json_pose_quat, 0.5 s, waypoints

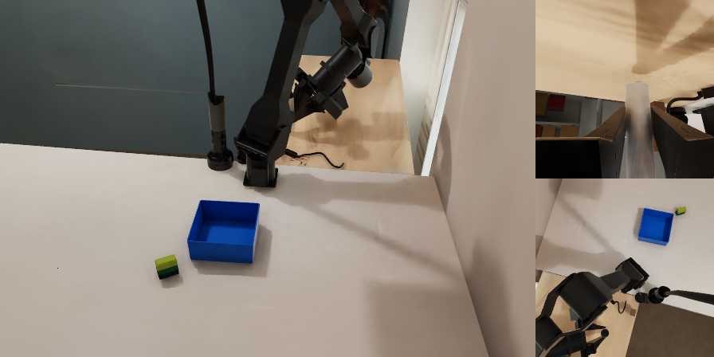R -197 51 44, 31 -66 -68, 91 41 2, 17. Camera 823 89 581, -82 -7 -57, -9 100 0
{"arm": {"position": [-0.197, 0.051, 0.044], "rotation": [0.339, 0.501, 0.769, -0.208], "gripper": 0.017}}

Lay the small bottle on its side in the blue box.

{"arm": {"position": [-0.159, 0.105, 0.083], "rotation": [0.204, 0.608, 0.743, -0.190], "gripper": 0.000}}
